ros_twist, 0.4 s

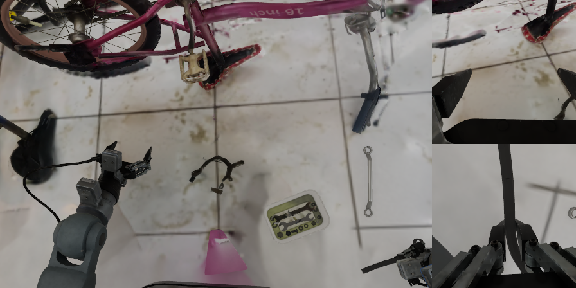R 136 -515 92, -6 20 -98, 95 32 0, 14. L 429 215 247, 82 -12 -56, -15 -99 -1, 101. Camera 230 -118 1084, 23 12 -97, 3 -99 -12

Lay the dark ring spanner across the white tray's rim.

right_twist: {linear: {x: 0.016, y: 0.059, z: 0.001}, angular: {x: -0.07, y: 0.01, z: -0.35}}
right_gripper: {position: 0.000}
left_twist: {linear: {x: 0.000, y: 0.000, z: 0.000}, angular: {x: 0.00, y: 0.00, z: 0.00}}
left_gripper: {position: 0.101}
